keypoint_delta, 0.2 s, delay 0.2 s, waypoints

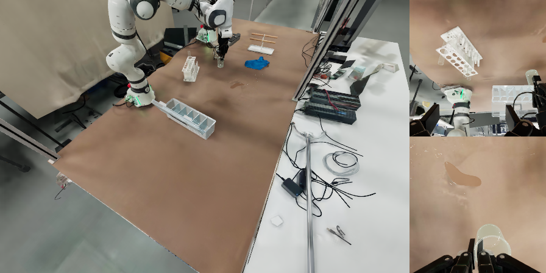R 105 638 1129, 0 100 1, -59 0 -80, 7. L 56 473 1413, -44 70 -56, 79 0 -62, 88. Camera 845, -3 82 58, 100 3 0

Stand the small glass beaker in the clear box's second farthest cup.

R466484404496500493505500504 L500499498496502505503501500
